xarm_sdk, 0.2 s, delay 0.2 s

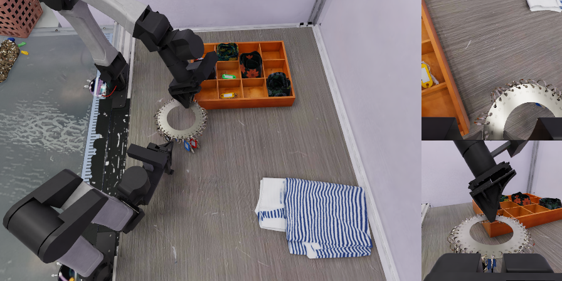R 199 16 74, 40 91 -7, 91 -41 -1, 1. L 255 152 94, 40 -34 -85, -42 -89 17, 26. Camera 291 -361 832, 3 45 -89, 100 -7 0
right.set_servo_cartesian([198.7, 15.6, 73.8, -174.5, -86.2, 60.6])
right.set_gripper_position(16)
left.set_servo_cartesian([254.7, 151.5, 94.0, 169.0, -30.1, -19.5])
left.set_gripper_position(300)

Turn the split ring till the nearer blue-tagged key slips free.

right.set_servo_cartesian([202.0, 13.1, 77.6, -174.5, -86.4, 60.5])
right.set_gripper_position(0)
left.set_servo_cartesian([252.4, 143.2, 94.9, 167.1, -30.0, -19.7])
left.set_gripper_position(0)
